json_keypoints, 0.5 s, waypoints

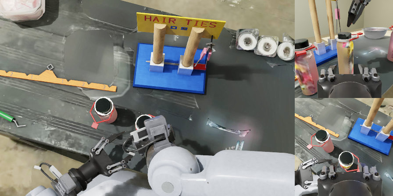R 290 5 194, 36 24 -90, 57 -82 1, 58. L 256 55 81, 77 -57 -29, -60 -80 -2, 62. Camera 165 -23 1134, 21 6 -98, 26 -97 0
{"right": {"points": [246.8, -23.2, 301.8, 268.1, 37.6, 193.3, 312.4, -26.7, 194.0]}, "left": {"points": [164.2, 124.2, 115.5, 231.4, 22.7, 80.0, 280.9, 88.2, 81.4]}}

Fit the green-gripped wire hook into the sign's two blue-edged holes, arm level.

{"right": {"points": [243.9, -22.5, 311.3, 264.9, 39.8, 203.4, 309.8, -24.5, 203.6]}, "left": {"points": [145.9, 174.9, 137.2, 206.8, 87.0, 75.9, 246.0, 127.0, 83.6]}}
